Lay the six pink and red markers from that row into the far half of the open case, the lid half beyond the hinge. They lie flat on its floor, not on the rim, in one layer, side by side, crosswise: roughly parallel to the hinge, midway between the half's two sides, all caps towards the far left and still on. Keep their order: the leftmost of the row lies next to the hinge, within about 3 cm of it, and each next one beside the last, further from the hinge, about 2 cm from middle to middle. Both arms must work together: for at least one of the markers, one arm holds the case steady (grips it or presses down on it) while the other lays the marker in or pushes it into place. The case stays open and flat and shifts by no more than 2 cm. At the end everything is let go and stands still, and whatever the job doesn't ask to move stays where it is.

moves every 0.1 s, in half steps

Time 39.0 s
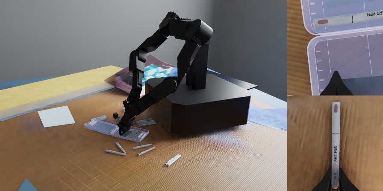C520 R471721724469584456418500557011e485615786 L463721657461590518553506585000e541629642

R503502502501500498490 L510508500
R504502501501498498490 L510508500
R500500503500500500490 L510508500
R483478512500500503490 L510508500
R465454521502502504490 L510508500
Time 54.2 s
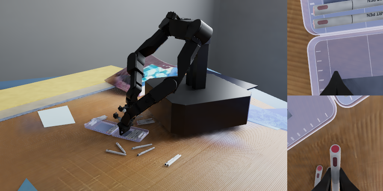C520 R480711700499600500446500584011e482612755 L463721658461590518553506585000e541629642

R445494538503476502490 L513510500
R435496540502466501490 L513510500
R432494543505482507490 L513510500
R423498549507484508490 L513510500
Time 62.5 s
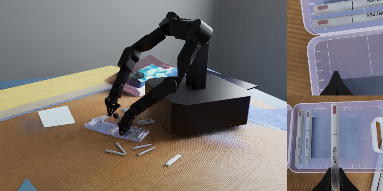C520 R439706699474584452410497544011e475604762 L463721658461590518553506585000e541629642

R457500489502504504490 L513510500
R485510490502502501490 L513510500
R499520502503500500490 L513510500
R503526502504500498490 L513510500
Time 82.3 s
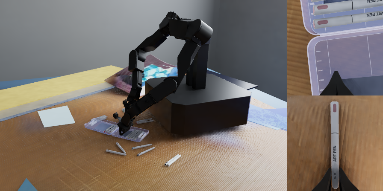C520 R470720725470585457417499556011e483613785 L463721658461590518553506585000e541629642

R459438503 L513510500
R456438491501498506490 L513510500
R462452457498492506490 L513510500
R464462439495490503490 L513510500
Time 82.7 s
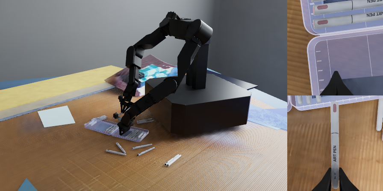C520 R462711724467585458417495556011e479607787 L463721658461590518553506585000e541629642

R457470432498490503490 L513510500
R459478452498494506490 L513510500
R442480467501496508490 L513510500
R436486472504496508490 L513510500
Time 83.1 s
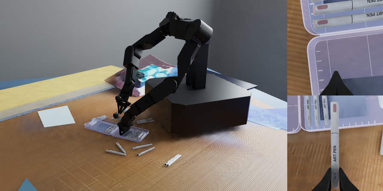C520 R456708715469584456414495551011e476605780 L463721658461590518553506585000e541629642

R416480464504496511490 L513510500
R440480470501498508490 L513510500
R440486473501498508490 L513510500
R438494469503496505490 L513510500
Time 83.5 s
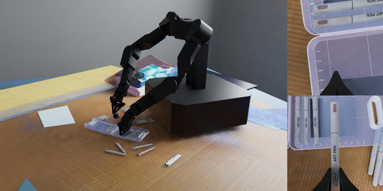C520 R446707709468584456413492548011e474603773 L463721658461590518553506585000e541629642

R421492461504496508490 L513510500
R436484467500498510490 L513510500
R441490484503502510490 L513510500
R454500484503498505490 L513510500
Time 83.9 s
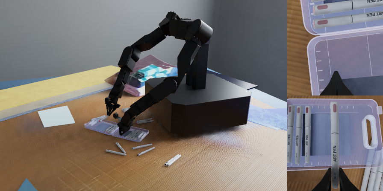C520 R437706702467584456411489545011e474603763 L463721658461590518553506585000e541629642

R455498490502500507490 L513510500
R479506488502500504490 L513510500
R492518497503500500490 L513512500
R494520501 L513510500
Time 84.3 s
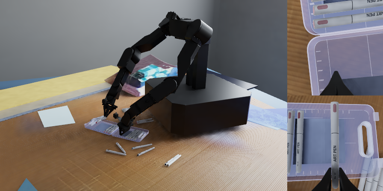C520 R434708699467584457411488545011e476604757 L463721658461590518553506585000e541629642

R496518499503500500490 L513510500
R492512497 L513510500
R485504496 L513510500
R491504498500500503490 L513510500
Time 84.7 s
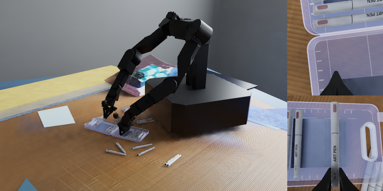C520 R433710698467584457411487544011e478606753 L463721658461590518553506585000e541629642

R497510500 L513510500
R503514500 L513510500
R504514498 L513510500
R506510499 L513510500
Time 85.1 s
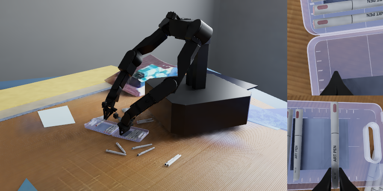C520 R433712697467584457411487544011e479608750 L463721658461590518553506585000e541629642

R500506503 L513510500
R500504503 L513510500
L513510500
L513510500
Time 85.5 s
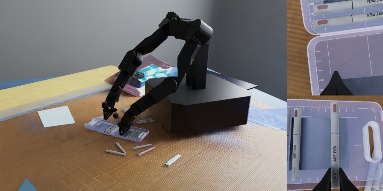C520 R433712697467584457411487544011e480608750 L463721658461590518553506585000e541629642

R503502500 L513510500
L513510500
R503502500 L513510500
L513510500
L513510500
L513510500
L513512500
L513510500
L513510500
L513510500
R509506495 L513510500
R517512488502500501490 L513510500
R531520481 L513510500
R532520479 L513510500
R519512489 L513510500
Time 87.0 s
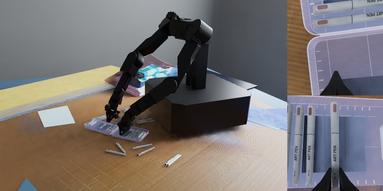C520 R439716694468584457411487543011e482611747 L463721658461590518553506585000e541629642

R508508496 L513512500
R504506498 L513510500
R511510496 L513512500
R512508494 L513510500
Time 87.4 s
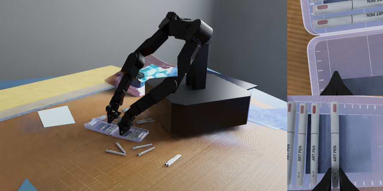C520 R441717693467584457411487543011e483612746 L463721658461590518553506584000e541629642

R511508496 L514510498
R508506496 L513510500
R508506496 L513510500
R508506496 L513510500
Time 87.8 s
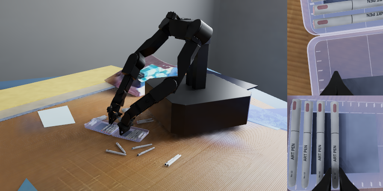C520 R443718692467584457411487543011e484613746 L463721658461590518553506585000e541629642

R505504497 L513510500
L513510500
L513510500
L513510500
L513510500
L513510500
L513510500
L513510500
L513510500
L513510500
L513510500
L513510500
L513510500
L513510500
R499500502500500500514 L513510500
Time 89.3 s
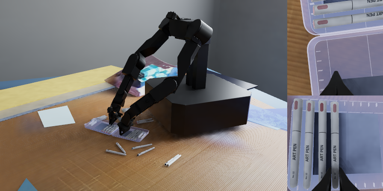C520 R443719692467584458411487543011e485613745 L463721658461590518553506585000e541629642

R500500500501500498508 L513510500
R500500500500500500505 L513510500
L513512500
L513510500
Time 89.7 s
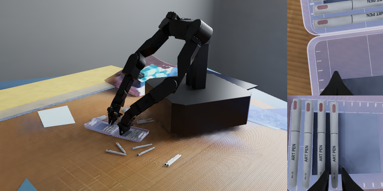C520 R443719692467584458411487543018e485613745 L463721658461590518553506585000e541629642

L513510500
R497492490494498501500 L513510500
R492486481486500504500 L513510500
R485474470478498511500 L513510500
R484466462472498513500 L513510500
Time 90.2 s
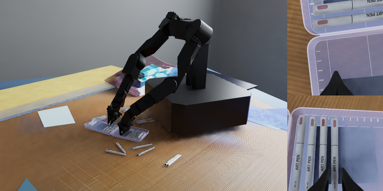C520 R441715687463577447411486543018e484613746 L463721658461590518553506585000e541629642

R471458485483500509500 L513510500
R458452510496504505500 L513510500
R477452510501508498504 L513510500
R492456507502514494500 L513510500
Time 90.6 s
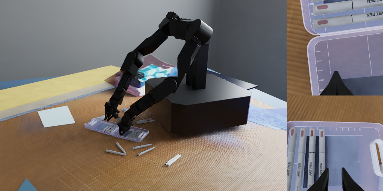C520 R436709689458575450414483547019e481610750 L463721658461590518553506585000e541629642

R539472493500514484500 L513510500
R563480489500516477500 L513510500
R573490494501516476500 L513510500
R572502506503516477500 L513510500
